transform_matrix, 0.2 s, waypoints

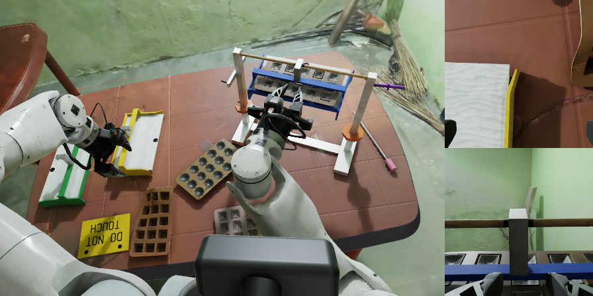R 529 -47 287, 94 -33 -4, -33 -94 0, 29. L 435 425 118, 7 -23 -97, -100 -6 -6, 82. Camera -4 -11 851, 54 17 -82, 9 -99 -14
right matrix: 0.037 -0.329 0.943 0.529 -0.015 -0.944 -0.329 -0.047 0.999 -0.002 -0.040 0.287; gripper: 0.029
left matrix: 0.045 -0.996 0.072 0.435 -0.972 -0.060 -0.229 0.425 0.232 -0.059 -0.971 0.118; gripper: 0.082

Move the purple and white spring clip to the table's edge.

right matrix: 0.039 -0.327 0.944 0.526 -0.013 -0.945 -0.326 -0.046 0.999 0.000 -0.041 0.287; gripper: 0.030
left matrix: 0.045 -0.996 0.072 0.435 -0.972 -0.061 -0.228 0.425 0.232 -0.060 -0.971 0.118
